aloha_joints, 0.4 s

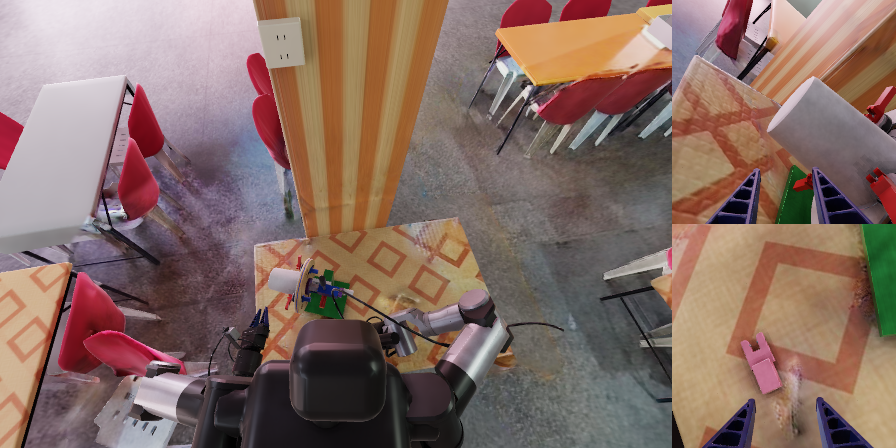R joints -70 -60 112 -123 -24 21 -45, 200 -61 91, 4 58 -81, 94 -30 -16, 40. L joints -17 64 -94 -109 -79 82 -87, 298 266 165, 99 -7 -15, 5 -75 66, 35. Camera 37 -32 1314, 48 2 -88, 0 -100 -2
[-0.288, 1.116, -1.634, -1.894, -1.371, 1.438, -1.514, 0.34, -1.229, -1.039, 1.955, -2.140, -0.424, 0.374, -0.777, 0.38]

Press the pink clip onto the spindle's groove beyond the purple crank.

[-0.288, 1.116, -1.634, -1.894, -1.371, 1.438, -1.514, 0.35, -1.205, -1.003, 1.939, -2.119, -0.498, 0.416, -1.003, 0.39]
